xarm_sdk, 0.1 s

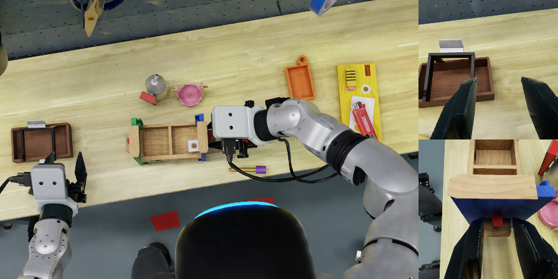R 268 8 73, 4 76 -64, 100 -4 1, 26. L 257 260 67, 88 -8 -47, -10 -100 -1, 42. Camera 103 32 1029, 17 -2 -99, -11 -99 0
right.set_servo_cartesian([268.4, 8.5, 72.7, 179.2, -49.8, 88.1])
right.set_gripper_position(269)
left.set_servo_cartesian([257.4, 260.0, 67.3, -178.2, -61.9, -7.2])
left.set_gripper_position(436)

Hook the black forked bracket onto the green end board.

right.set_servo_cartesian([268.3, 8.4, 72.5, 179.2, -49.8, 88.0])
right.set_gripper_position(277)
left.set_servo_cartesian([265.1, 279.6, 61.2, -175.0, -62.2, -8.4])
left.set_gripper_position(434)
